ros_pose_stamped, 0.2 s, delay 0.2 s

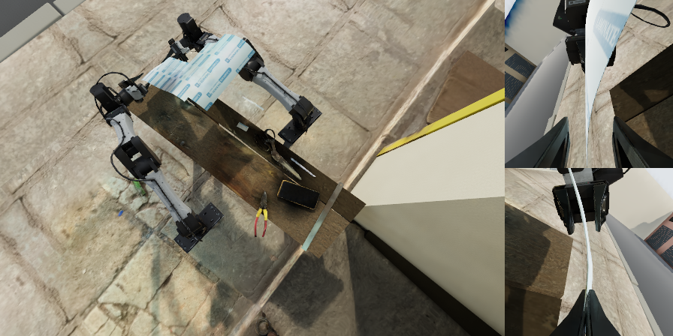R 609 -84 96, 10 99 -7, 81 -4 59, 2. L 594 35 115, 16 -97 -17, -74 -1 -67, 39. Camera -110 132 1077, 12 -14 -98, -72 -69 1
right_pose: {position: {x: 0.6091, y: -0.0835, z: 0.0957}, orientation: {x: -0.365, y: -0.634, z: -0.623, w: 0.278}}
right_gripper: {position: 0.0024}
left_pose: {position: {x: 0.5939, y: 0.0348, z: 0.1149}, orientation: {x: 0.361, y: -0.673, z: 0.610, w: 0.212}}
left_gripper: {position: 0.0393}

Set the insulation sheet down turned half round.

right_pose: {position: {x: 0.6091, y: -0.0834, z: 0.1006}, orientation: {x: -0.361, y: -0.634, z: -0.625, w: 0.279}}
right_gripper: {position: 0.0001}
left_pose: {position: {x: 0.5869, y: 0.0815, z: 0.1282}, orientation: {x: 0.356, y: -0.676, z: 0.613, w: 0.201}}
left_gripper: {position: 0.0796}
